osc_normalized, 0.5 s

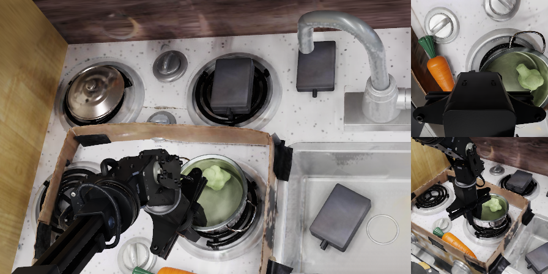R 208 20 60, 0 0 -100, 92 -39 0, 10. Camera 9 -191 705, 41 28 -87, 9 -96 -26

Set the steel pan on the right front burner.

[0.003, 0.016, -0.053, -0.017, -0.047, 0.003, 1.00]
